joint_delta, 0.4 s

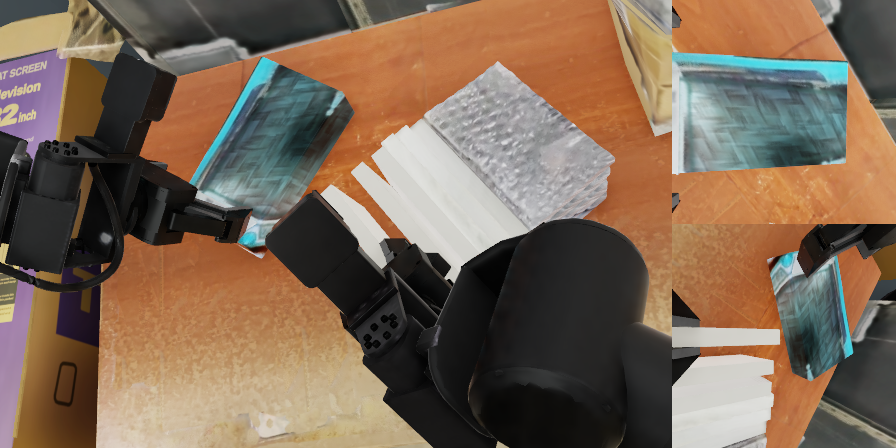R joints -2 -43 31 -144 -70 64 -53, 316 -92 104, 62 26 -74, 51 -85 14, 15. L joints -44 38 -52 -105 92 71 44, 432 86 69, 34 -25 -91, -60 -80 0, 107. Camera 106 -225 739, 36 25 -90, -8 -95 -29

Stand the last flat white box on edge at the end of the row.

R502490498504509489517485 L500500499500501502501499
